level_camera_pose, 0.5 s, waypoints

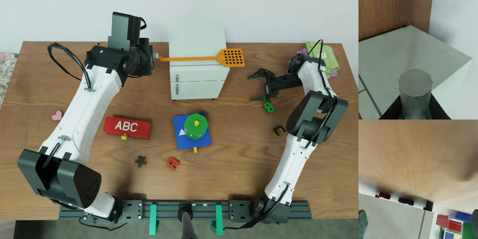R 324 749 416, -72 69 13, 5 24 -97, 91. L -89 528 410, 23 73 64, -4 -65 76, 17. Camera 794, 1 94 34, 100 -1 0
R581687354428569513505524403091 L478632353523573564496435576017

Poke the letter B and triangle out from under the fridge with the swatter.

L458618348523570567497432573003
